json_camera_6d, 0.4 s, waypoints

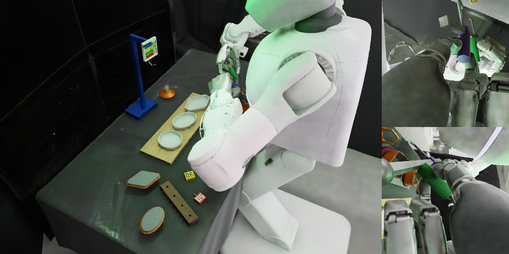R 184 -223 1246, 42 82 -39, 79 -54 -29, 17, tips -41 -84 196, -40 -108 195, -24 -79 95, -4 -81 90, 15 -87 80. L 173 -169 1177, 45 -3 89, -60 -74 29, 14, tips -42 85 193, -42 108 193, -25 78 98, -4 80 93, 15 85 83. Camera 870, -2 -73 -68
{"right": {"position": [0.184, -0.223, 1.246], "rotation": [0.449, 0.191, 0.873, 0.790, -0.540, -0.289], "gripper": 0.017, "thumb": [-0.041, -0.084, 0.196], "index": [-0.040, -0.108, 0.195], "middle": [-0.024, -0.079, 0.095], "ring": [-0.004, -0.081, 0.090], "little": [0.015, -0.087, 0.080]}, "left": {"position": [0.173, -0.169, 1.177], "rotation": [-0.656, 0.667, 0.354, -0.604, -0.744, 0.285], "gripper": 0.014, "thumb": [-0.042, 0.085, 0.193], "index": [-0.042, 0.108, 0.193], "middle": [-0.025, 0.078, 0.098], "ring": [-0.004, 0.080, 0.093], "little": [0.015, 0.085, 0.083]}}

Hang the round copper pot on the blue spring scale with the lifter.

{"right": {"position": [0.185, -0.219, 1.247], "rotation": [0.452, 0.195, 0.870, 0.791, -0.538, -0.291], "gripper": 0.000, "thumb": [-0.041, -0.083, 0.196], "index": [-0.040, -0.108, 0.195], "middle": [-0.024, -0.079, 0.095], "ring": [-0.004, -0.081, 0.090], "little": [0.015, -0.087, 0.080]}, "left": {"position": [0.172, -0.158, 1.172], "rotation": [-0.651, 0.667, 0.362, -0.600, -0.744, 0.293], "gripper": 0.000, "thumb": [-0.042, 0.085, 0.193], "index": [-0.042, 0.108, 0.193], "middle": [-0.025, 0.078, 0.098], "ring": [-0.004, 0.080, 0.093], "little": [0.015, 0.085, 0.083]}}
